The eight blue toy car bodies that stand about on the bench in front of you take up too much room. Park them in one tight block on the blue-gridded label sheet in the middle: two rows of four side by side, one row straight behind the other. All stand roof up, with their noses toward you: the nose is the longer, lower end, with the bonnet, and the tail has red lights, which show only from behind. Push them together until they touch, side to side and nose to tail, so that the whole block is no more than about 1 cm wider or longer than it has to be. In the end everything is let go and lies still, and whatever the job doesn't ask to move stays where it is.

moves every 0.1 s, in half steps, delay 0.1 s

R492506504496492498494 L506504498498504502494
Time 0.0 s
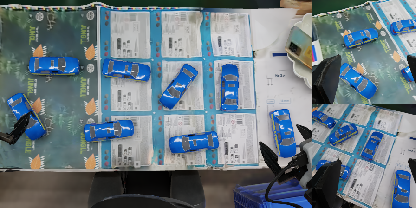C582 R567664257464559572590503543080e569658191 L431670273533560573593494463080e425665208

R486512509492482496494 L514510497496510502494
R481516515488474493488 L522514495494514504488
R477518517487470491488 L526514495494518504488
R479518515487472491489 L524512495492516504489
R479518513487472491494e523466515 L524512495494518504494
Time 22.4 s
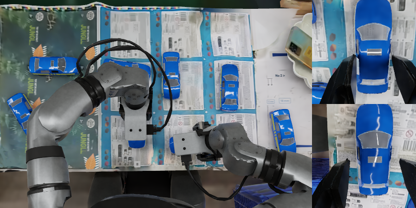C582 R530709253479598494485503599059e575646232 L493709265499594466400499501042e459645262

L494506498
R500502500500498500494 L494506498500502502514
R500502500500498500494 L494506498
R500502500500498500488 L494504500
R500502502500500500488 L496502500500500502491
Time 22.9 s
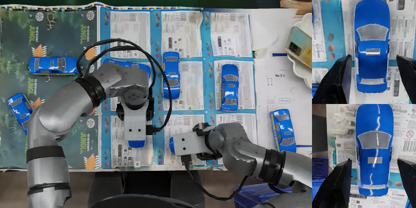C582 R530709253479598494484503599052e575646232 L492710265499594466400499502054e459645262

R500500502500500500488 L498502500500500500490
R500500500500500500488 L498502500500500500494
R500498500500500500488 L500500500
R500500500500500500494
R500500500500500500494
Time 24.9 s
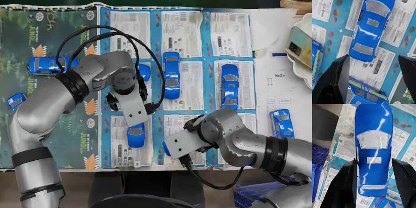C582 R524696255481597487453502588041e573640240 L489702274508595471407497464059e453639262

R485502513500476500500 L501496526502468498500
R485502513500474500500 L500496530502464498500
R487500513502476500500 L501496526502470498500
R487500513502476500500 L500496528502468498500
R483500513502472500500 L498496530502464498500
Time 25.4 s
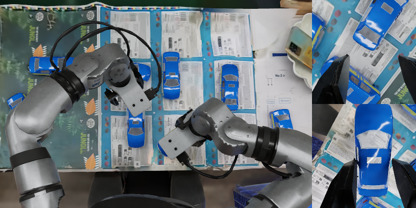C582 R521696257483597484438503579041e570640243 L489702279513596474416497446059e452639261

R485500513502476500500 L497496526502468498500
R485500513500476500500 L498496528502466500500
R485500515500474500500 L498496532502464500500
R483500513502476500500 L500496528502470500500
R485500515502476500500 L500496528502468498500
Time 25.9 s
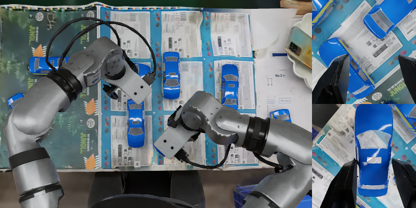C582 R517697259487597481423503564041e566641248 L488703285517596480433497426059e451639261

R483498515502472500500 L500496530502464500500
R485498515502476500500 L499496526502470500500
R485498513502476500500 L498496528502470500500e502510500
R485498513500476500500e477484521 L498496528502468498500e502510500
R483496515500476502500e477482521 L498494530504470500500
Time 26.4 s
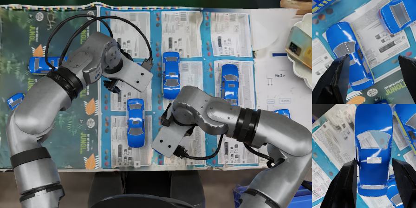C582 R514697261492597479412503548041e562642251 L487703290521597485451497413059e452640261

R487498513500480500500 L496494528504472502500
R484500507498480502500 L497494526502474502500
R482498509500480502500 L499494526502472500500
R487496511500484502500 L499494524502478500500
R487496513502484502500 L499494522502480500500
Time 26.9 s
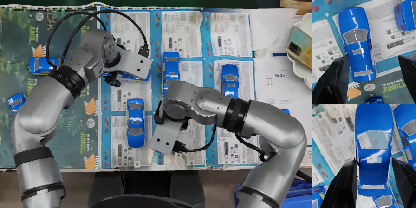C582 R511697262495597478406503534041e558640254 L486703294521597489467497406059e453641261

R487494513502484502500e477482515 L499494520502482500500
R485496513502482500500e475480517 L499494518502480500500
R487496511500484500500 L499494518502482500500
R488498505496488502500 L501494516502486500500
R488496509498490502500 L501494512502492500500
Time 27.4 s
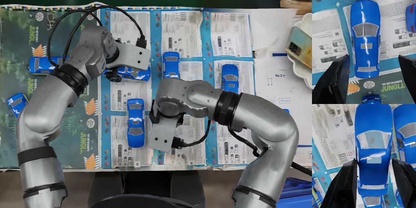C582 R509698264499598478402503520041e553638257 L486703298521597493482497402059e455642262

R486494509500490502500 L500494508
R486494509500488502500 L502494506
R489494511502488502500e482484509 L504494504
R487494511502488502500e480482509 L504494504
R488494509500490502500 L502494502
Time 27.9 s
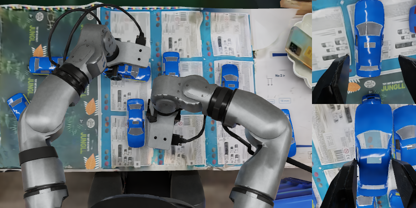C582 R508698265501598478401504510041e550638259 L486703299521597494484497401059e456642262

R486496505498490502500
R486494509500490502500
R485492511500488504500
R487492511500488502500
R489494511502490502500
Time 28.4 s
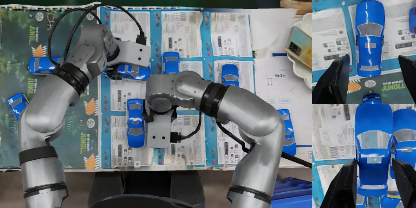C582 R506698265502597477400503502041e547637260 L486703299522597494484497401059e456642262

R491494511502494502500
R495494510e492486504
R494492508e492486504
R494492504
R492494502
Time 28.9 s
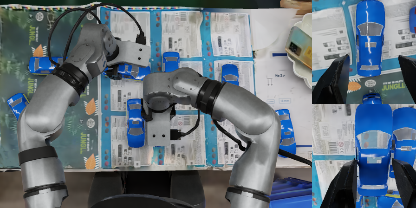C582 R506698266504597478400504496041e544636261 L486702299522597494484497401059e456641262

R492492504
R494494504
R494496502
R496498502
hold
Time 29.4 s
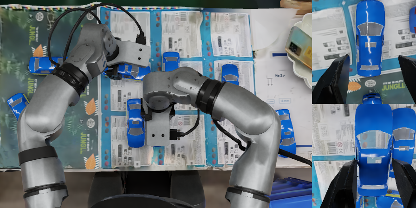C582 R505698266503597477400503497041e544636261 L486702299522597494484497401059e456641262

hold
hold
hold
R500510498 L502508502
R500522494 L502516502
R502534492 L504524504
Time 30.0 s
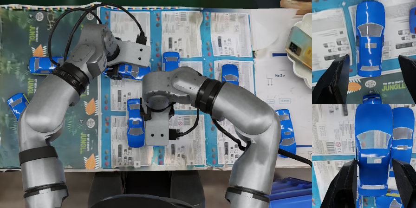C582 R504698266502597477400502497041e544636261 L486703299522597494484498401059e456642262

R506532494 L500522502
R506532498 L500522500
R506534500 L494524500
R506538500 L496528498
R504534500 L496526498
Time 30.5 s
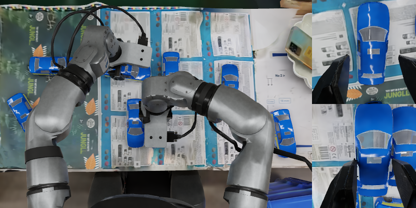C582 R504704265502597478400501498041e543640260 L487707299523597494485498401059e459644262

R504530500 L494522498
R502522498 L494516498
R502514498 L496512498
R504508498 L496510498
R504506498 L496510496
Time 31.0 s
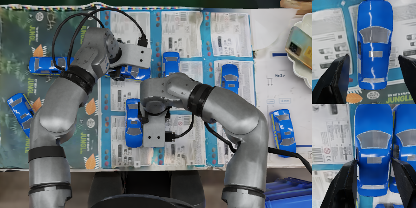C582 R503708265502598478400501498041e541642260 L487709300523597494485498401059e460646262

R506506496500498498514 L494508496500502502494
R506506496 L496508496500502502494
R506506496 L496506498500502502488
R506504498500498498491 L498504498500502502488
R504504498500498498490 L500502498500502500488
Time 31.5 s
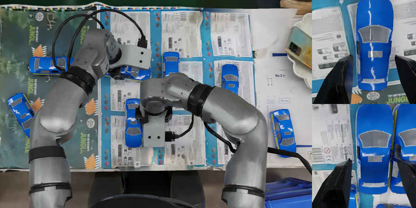C582 R503708265502598478400502498053e541642260 L487710299523597495484498401050e460647261

R502502498500500500494 L498500500500500500488
L498500500500500500488
L500500500500500500488
L500500500500500500494
L500500500500500500494
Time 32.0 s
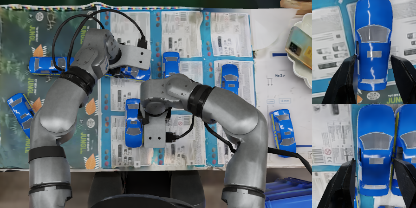C582 R504709265503598478400502497044e541643260 L487710299522597494484498401040e460647261

R500480502 L500488500500500500494
R500460502 L500476500500500500504
R506448500498508500500 L500460496500504500500
R510450495496516502500 L504448494500510500500
R516468493494520502516 L505452490498512498500
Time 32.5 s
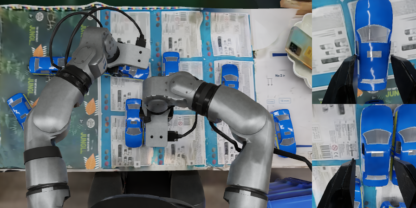C582 R505703266503598478400503500044e544639260 L485706299521598495483499402040e457644262

R514484493494522502516 L507458488498510498500
R512494495496522502509 L505462490498508498500
R516496495496522502500 L506462492500508498500
R510496495496516502500 L508472494500506498500
R512496495496520502500 L508482492500508496500
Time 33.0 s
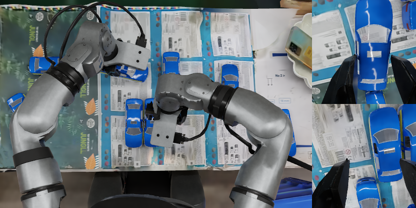C582 R510701265499597476401503516059e551637258 L485698298520598493475498403040e453639262

R518498495494526504500 L505490490500512496500
R524498497494530504500 L505492490500514496500
R522498497494530504500 L505494488500516498500
R522496495496530504500 L505494488500516498500
R522496495496530504500 L501494490502516498500
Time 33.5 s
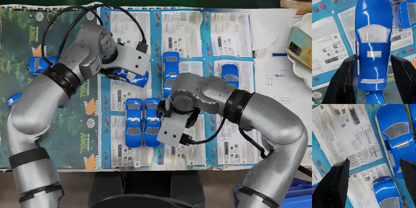C582 R515701264493596473406503535059e557636255 L485698295520597490467497406040e451638261

R522498495496530504500 L501494490502516498500
R522498497494532504500 L503494490500516498500
R524498497494530504500 L503494490500514498500
R524498497496530504500e530506472 L503494490500514498500
R524498497496532506500e532506470 L503496488502516498500
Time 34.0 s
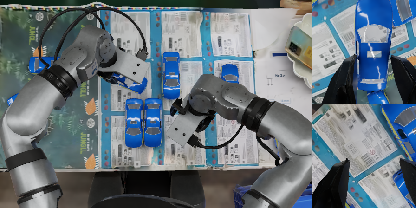C582 R522701264486595473417503556059e564635251 L484697292519597488457497410040e450637261

R522496501498530506500 L503496490502516498500
R522494503498530506500 L503496490502516498500
R522496499496532506500 L503496490500516498500
R524496497496530504500 L501496490500514498500
R522496497496530506500 L501496488500514498500
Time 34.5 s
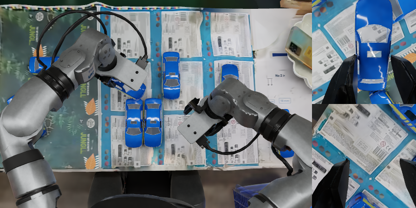C582 R528701263478594475431503572059e569635245 L484698290518597486448498415040e448637260

R524498497496532506500 L501496488500516498500
R524498497496530506500 L503496488500516498500
R524498499498530506500 L503496488500516498500
R526498499498532506500 L501496488500516498500
R526498499498532506500 L503496488500514498500
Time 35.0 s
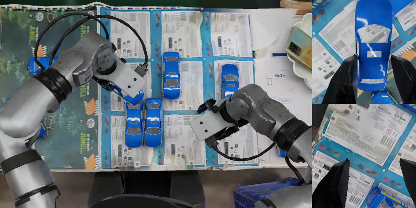C582 R534701263470593479448503586059e574633239 L483698287517597484439498421040e447637260

R524498499498532506500 L503496488500514498500
R526498499498532506500 L503496488500516498500
R526498499498530506500 L503496488502516498500
R526500499498532506500 L503496488502516498500
R528500500498532508500 L501496488500516498500
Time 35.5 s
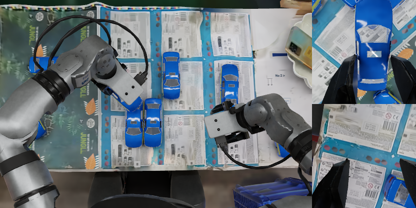C582 R541701262463592487472502596059e577630233 L482698284514597482430497429040e446636260

R528500500498532506500 L503496490500514498500
R530498500500532506500 L503496490500514498500
R530498498500534506500 L501496488500514498500
R532500498500532506500 L503496488500516496500
R530500498500532506500 L503496488500516496500
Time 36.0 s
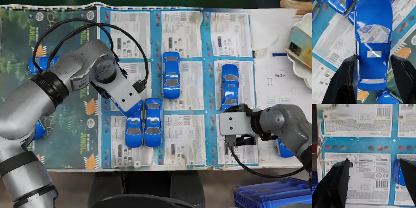C582 R548701262457590496495501600059e578628228 L482698281512597481422497437040e445636259

R534500498500534506500 L503496488500516498500
R534500498498532506500 L503496488500514498500
R534502498498534506500 L503496488500514498500
R534502498500534506500 L503496488500516498500
R536502496500534504500 L503496488500516498500
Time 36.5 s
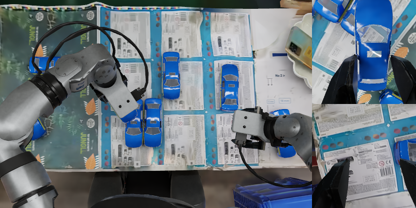C582 R554701262454588507517502599059e579626224 L481698279511597479416497446040e444636259

R536500496500534504500 L503496488502516498500
R538500496500534504500 L503496488502516498500
R538502496502534504500 L503496490500514498500
R538502498502534504500 L503494490500514496500
R540502496502536504500 L503494490500516496500
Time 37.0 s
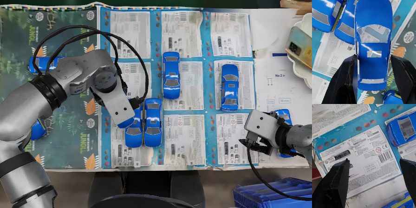C582 R560701262453587519539501592059e579625221 L480698276508597478410497456040e444636259

R540500496500534504500 L503494490502516498500
R542500496500534502500 L503496488500516498500
R542500496502534502500 L503496488500516498500
R542502494502534502500 L503494490500514496500
R544502494502534502500 L503496490502514496500
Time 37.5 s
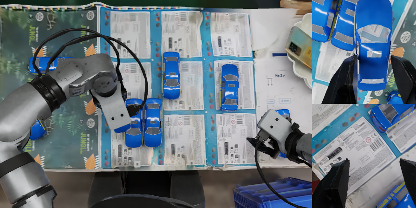C582 R567701262456585531559501580059e579624219 L479698273505597477406497466040e443636258

R546502493502536502500 L505496488502516498500
R546502493502534500500 L505496488502516498500
R546502491502536500500 L505496490500516498500
R546500491502536500500 L505494490500516496500
R545500489502534500500 L505494490500514496500
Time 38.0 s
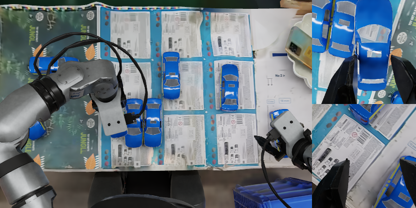C582 R573701262462583541575501567059e580624218 L479698271503597476403497476040e443636258

R544502492502532500500 L505494490502514496500
R543502490502530500500 L505496490502512498500
R541502490500528498500 L506496492500512498500
R537502490500526498500 L506496494500510498500
R529502488500518498500 L506494496500508496500
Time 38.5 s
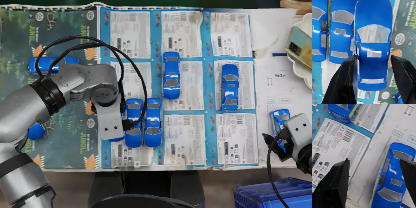C582 R579701262470581551587502549059e580624217 L478699269501597476401497485040e442635258

R529502486500518498500 L506494496502506498500
R529502486500518498500 L506494496500508498500
R531504486498518498500 L506496496500508498500
R529502486498516498500 L506496496500506496500
R527504486498516496500 L506496498502506496500
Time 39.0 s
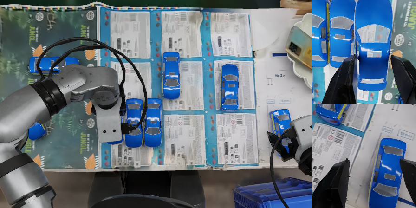C582 R583701262475579556592502538059e580624217 L478698267499597476400497492040e442635258

R525504487498516496500 L504496498
R525504487498514498500 L506496496500506498500
R521502485498512498500 L506496496
R523502485498512496500 L508496496500504498500
R523504485498512496500 L508496496500506496500
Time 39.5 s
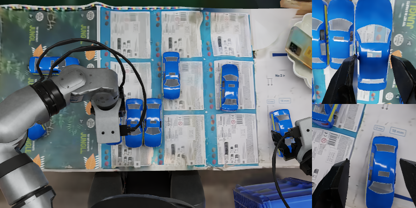C582 R586701262480579558595502531059e580624217 L478698267499597476400497495040e442635258

R525504485498512498500 L506496498500506498500
R525502485498514498500 L506496498500506498500
R525504487498514496500 L506496498
R523504485498514496500 L506496496500504496500
R525504485498514498500 L506496496500506496500
